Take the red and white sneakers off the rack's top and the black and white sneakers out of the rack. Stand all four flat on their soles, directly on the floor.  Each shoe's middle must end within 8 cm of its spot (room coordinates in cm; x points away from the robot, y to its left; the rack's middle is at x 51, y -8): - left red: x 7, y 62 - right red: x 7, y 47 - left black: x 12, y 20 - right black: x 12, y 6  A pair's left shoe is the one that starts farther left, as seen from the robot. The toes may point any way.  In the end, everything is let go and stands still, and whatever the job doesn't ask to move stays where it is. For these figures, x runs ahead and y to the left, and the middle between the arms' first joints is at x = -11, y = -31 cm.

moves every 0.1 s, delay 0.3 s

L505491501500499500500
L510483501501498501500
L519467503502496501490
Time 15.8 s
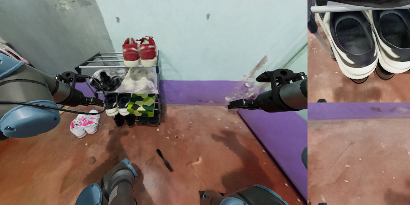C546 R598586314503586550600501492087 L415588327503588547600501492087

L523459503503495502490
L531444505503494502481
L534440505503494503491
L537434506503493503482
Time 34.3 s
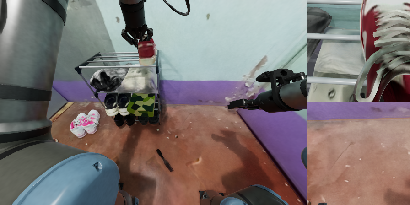C546 R598586314503586550600501492087 L481533369498589546600502501013

hold
hold
hold
hold
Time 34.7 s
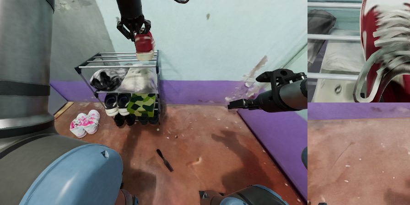C546 R598586314503586550600501492087 L480528367498589546600502501013

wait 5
L491500494
L482500489
L464499479
L455497474501501500490
L441497466
L436497463500502499490
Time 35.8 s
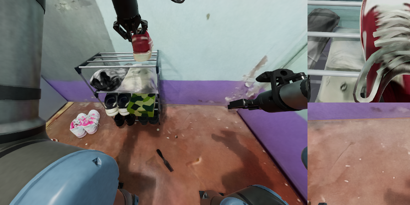C546 R598586314503586550600501492087 L474527364498589546600502501013

L430498460
L430498460
L431498460500501500490
L432497460
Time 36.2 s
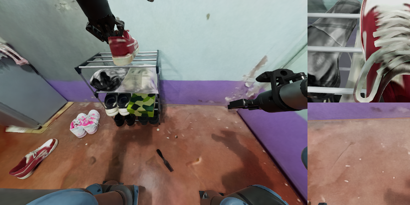C546 R598586314503586550600501492087 L454526353499589547600501500013

L434498461500501499490
L435499462
L438499465500501499490
L440499466
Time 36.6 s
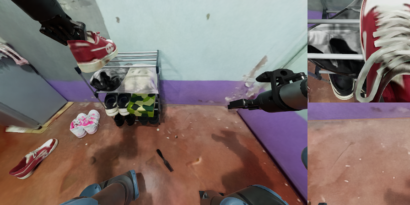C546 R598586314503586550600501492087 L426525337500588547600501498013

L441499466500502499490
L440499465
L437504464
L434510464
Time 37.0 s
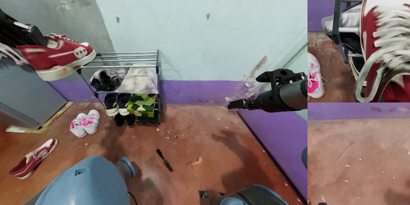C546 R598586314503586550600501492087 L406525325501589547600500497013

L434522464500501499490
L436529465
L440541467
L444547470
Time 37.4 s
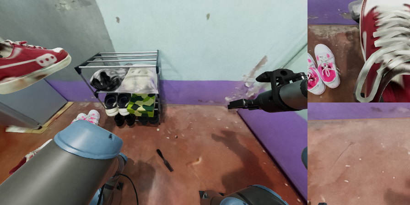C546 R598586314503586550600501492087 L383527312502588547600500496013

L451556474
L456560477
L461566480
L463568482
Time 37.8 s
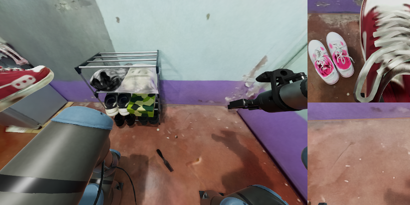C546 R598586314503586550600501492087 L361542300503588546600499495013

L465570483500501500490
L466570483
L466570482
L466569482
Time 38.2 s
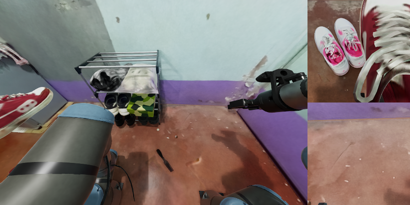C546 R598586314503586550600501492087 L344568292503588547600499495013

L465570482
L465570483
L465571483500500500490
L465570482
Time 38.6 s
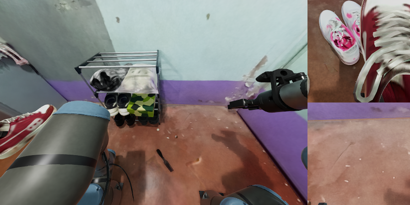C546 R598586314503586550600501492087 L333590286503588547600499494013

L466571482
L466570482
L467571484
L467570484500500500490
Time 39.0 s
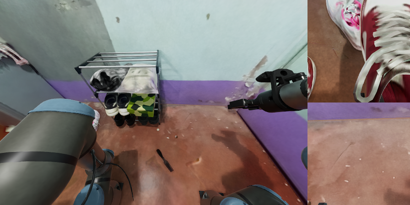C546 R598586314503586550600501492087 L318619279503588547600500494013

L471570487
L474570488
L480570493
L485569496
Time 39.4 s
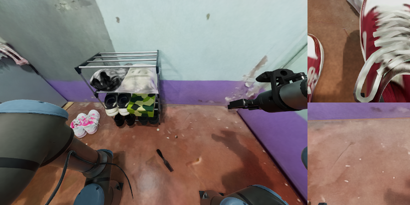C546 R598586314503586550600501492087 L307641274502588547600500494013

L491559500
L495551501
L498536501
L501529501
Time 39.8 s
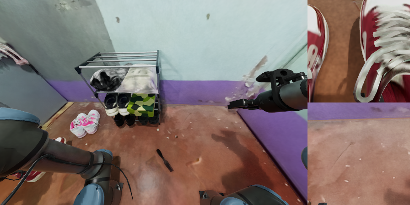C546 R598586314503586550600501492087 L300665271502588547600500495013

L501514501
L502507501
L501501501500500500528
L502501501500500500528
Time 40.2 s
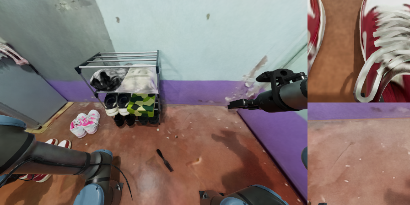C546 R598586314503586550600501492087 L298678271502588547600500495013

L502501501500500500528
L502501501500500500516
L501500500
hold
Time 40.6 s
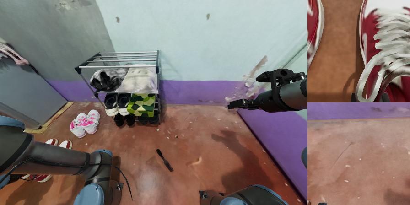C546 R598586314503586550600501492087 L298679271502588547600501495031

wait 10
L499491495
L499482491
L500466484499499499500
L502458481
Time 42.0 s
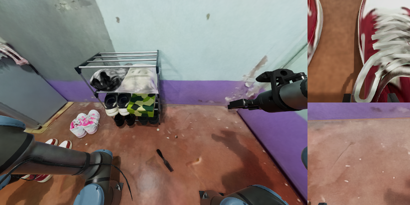C546 R598586314503586550600501492087 L299679271502588547600501495041

L518454494498488495500
L535457510497478491500
L550462527495469486500
L553466531494468486500
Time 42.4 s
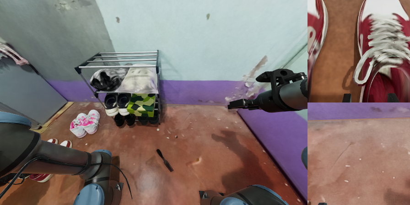C546 R598586314503586550600501492087 L300667266502589546600499497041

L554468535494468485500
L554469535495467486500
L554468535495467485500
L555469534495467486500
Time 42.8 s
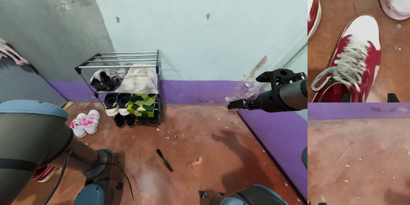C546 R598586314503586550600501492087 L316653275500591541593485533041

L555468534494468485500
L554468534494468486500
L554468534494467485500
L554468534495467486500
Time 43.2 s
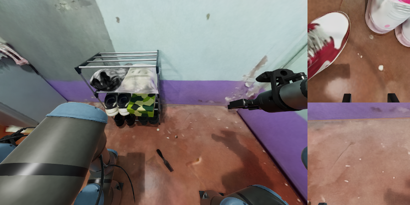C546 R598586314503586550600501492087 L336641288502593535567473569041

L554468534495467486500
L554468534495467486500
L554468534494467485500
L554467534494468485500
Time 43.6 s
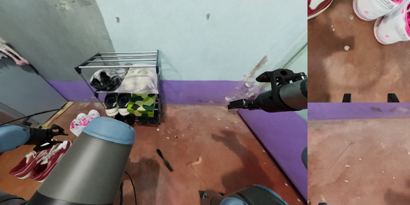C546 R598586314503586550600501492087 L356630301505595530528469591041

L555467535495468486500
L555468535495467486500
L555468535495467486500
L554468535494467485500
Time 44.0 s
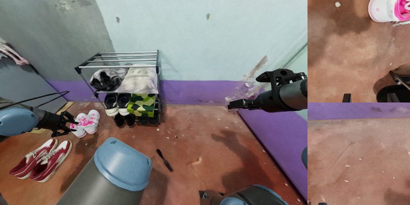C546 R598586314503586550600501492087 L376618313511596527483475595041

L554470536495469486500
L555472538495469486500
L550482540497478490500
L543490541497485493500
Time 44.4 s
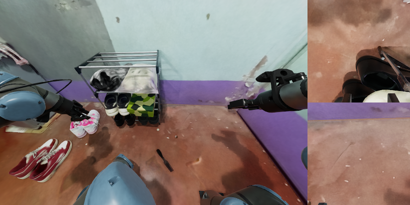C546 R598586314503586550600501492087 L395606326517595527442488581041

L530500534499494497500
L522502527499497498500
L510503514
L505502506
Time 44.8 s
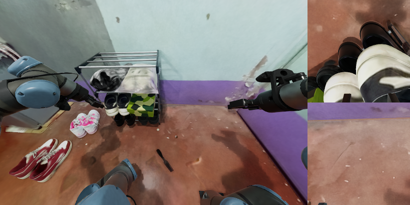C546 R598586314503586550600501492087 L413600341521594528422499563041

hold
hold
L502508503
L504516505
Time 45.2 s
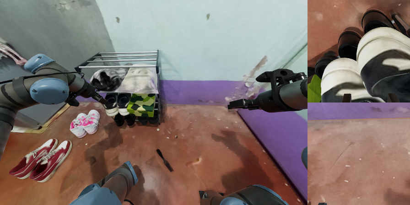C546 R598586314503586550600501492087 L417601346522594528421500562041

L507526507500501500500
L507529507
L507528507
L506524507
L505522506
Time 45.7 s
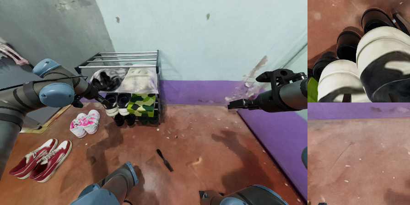C546 R598586314503586550600501492087 L418607347522594528422500562041

L505521506
L503513503499501500460
L502506500499501500460
L500501498500500500462
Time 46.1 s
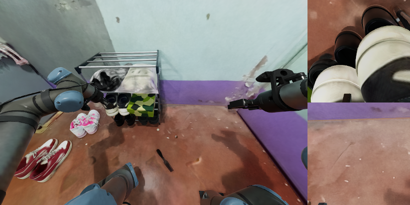C546 R598586314503586550600501492087 L421616350522593528422500562041

L501501498500500500479
L501500498500500500481
L501500498500500500481
L501493493500502500482
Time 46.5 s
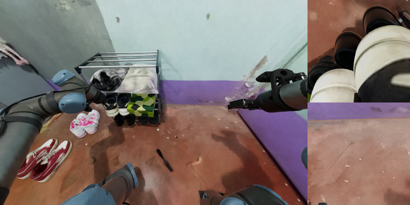C546 R598586314503586550600501492087 L421618350522594527422500563019

L501487488500504500490
L501482484500506500490
L501482484500505500490
L500488490501503500490
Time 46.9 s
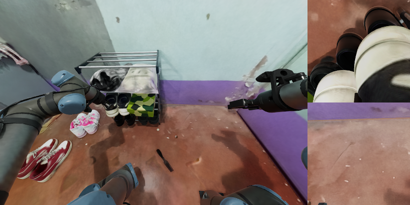C546 R598586314503586550600501492087 L421617348522594527423500564018

L500494496
hold
hold
hold
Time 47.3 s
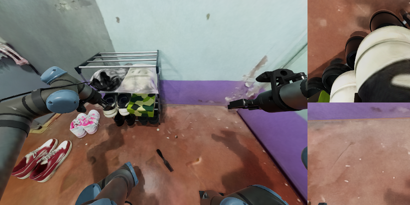C546 R598586314503586550600501492087 L422612343524594526427500568018

L503496491
L505493482500501500490
L508489467500503500490
L509487461500503500490
L508485455500504500490
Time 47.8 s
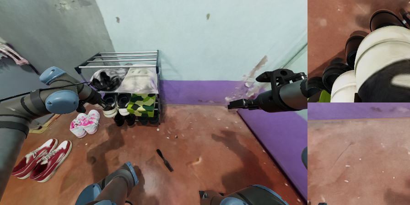C546 R598586314503586550600501492087 L422611341524594526427500568018

L506485455499503500490
L502484453499505500490
L499483453499505500490
L493485449499507500490
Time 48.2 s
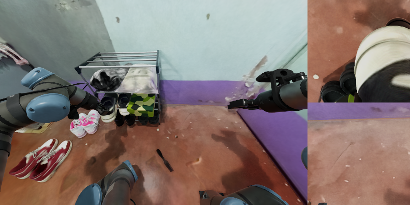C546 R598586314503586550600501492087 L425606328525594525429500571018

L489488446498507500490
L481495443497509500490
L476499443496511499490
L464513452496514499490
